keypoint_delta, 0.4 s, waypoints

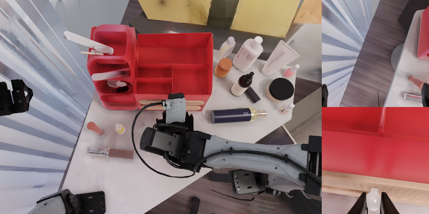R 33 688 198, -9 59 80, 99 -2 13, 16. L -355 502 177, -5 89 46, 99 0 11, 98. Camera 798, 0 96 28, 100 0 0

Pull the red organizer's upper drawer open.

R498499472504501500495501499 L500500500
